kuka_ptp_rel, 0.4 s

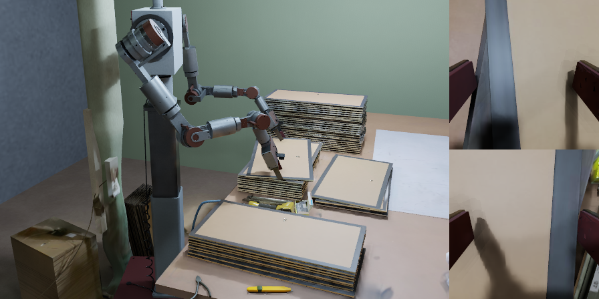R joints 125 -92 -118 -63 10 69 31, 541 -115 119, 42 13 -90, -4 -99 -16, 74. L joints -96 -84 100 -86 -18 55 4, 593 404 115, 54 -25 -80, -22 -96 15, 74. Torso joints 420. Base. Camera 373 -2032 925, -4 94 -34, 100 4 0

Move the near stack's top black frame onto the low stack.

R: PTP_REL {A1 0.30, A2 -0.55, A3 0.04, A4 0.86, A5 -0.83, A6 -0.16, A7 0.17}
R: GRIP(55.5)
L: PTP_REL {A1 0.02, A2 -0.56, A3 0.28, A4 -0.13, A5 1.18, A6 0.01, A7 -0.96}
L: GRIP(55.0)
